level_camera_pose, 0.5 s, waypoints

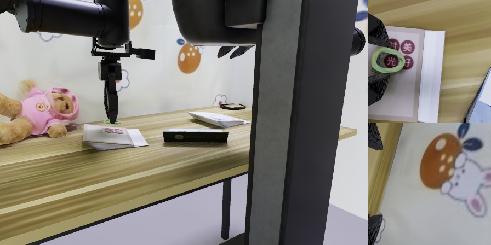R 161 14 1139, -64 57 51, 64 3 77, 92. L -215 181 766, -3 100 1, 39 3 -92, 41. Camera 240, 0 24 97, 100 0 0
R540503535436557551564503577092 L446545441497600501539503408041

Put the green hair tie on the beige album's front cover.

L446551436496600500539501408031
